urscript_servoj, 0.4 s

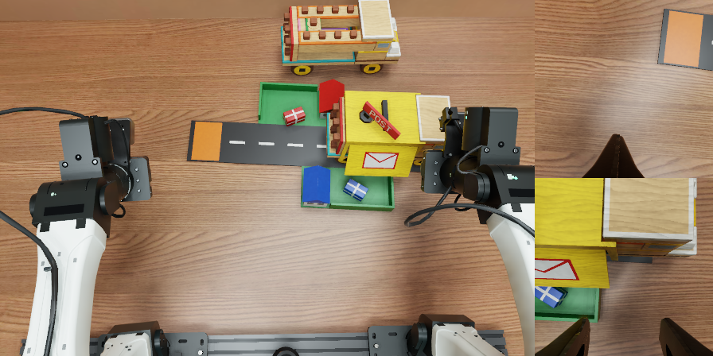R joints -2 71 59 -52 1 -1, 294 -265 179, 46 -3 -89, -4 -100 2, 45. L joints 5 69 59 -51 2 1, 294 265 187, 49 0 -87, 4 -100 2, 0. Camera 18 44 908, 34 -2 -94, -3 -100 1
servoj([-0.0313, 1.2434, 1.0349, -0.8998, 0.0155, -0.0162]) # right
rq_move(134) # right
servoj([0.0813, 1.2126, 1.0234, -0.8819, 0.0280, 0.0227]) # left
rq_move(255) # left

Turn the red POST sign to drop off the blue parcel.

servoj([-0.0393, 1.2204, 1.0462, -0.8869, 0.0069, -0.0099]) # right
rq_move(133) # right
servoj([0.0816, 1.2089, 1.0382, -0.8895, 0.0046, 0.0157]) # left
